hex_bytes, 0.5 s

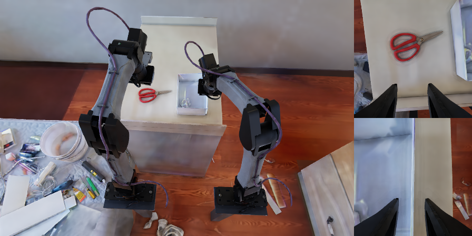R 145 712 597, 4 88 47, 100 0 -9, 31. L -134 594 550, 5 92 38, 99 1 -15, 36. Camera 1071, 0 85 53, 100 0 0

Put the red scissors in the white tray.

71CA4558280280E7E3A3B8297BB93B6F97A5A9C982
